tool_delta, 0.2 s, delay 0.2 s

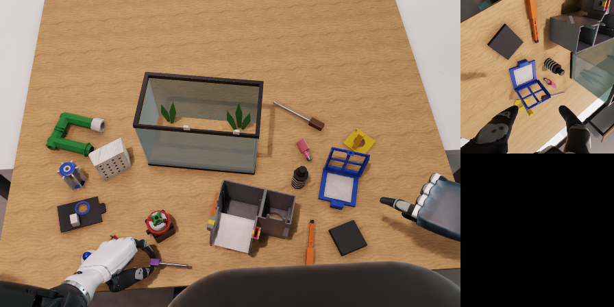R 276 679 245, -37 80 47, -81 -52 25, 46, tips 11 88 175, 12 148 182, -3 97 122, -22 100 124, -41 101 123. L -148 831 187, 57 82 1, 0 -1 100, 12, tips -10 101 173, -10 135 185, 4 98 123, 23 100 124, 41 103 123. Camera 886, 0 89 45, 100 0 0

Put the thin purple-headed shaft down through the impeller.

R500500500500500500504t500500500i500500500 L526505471497505516488l500500500
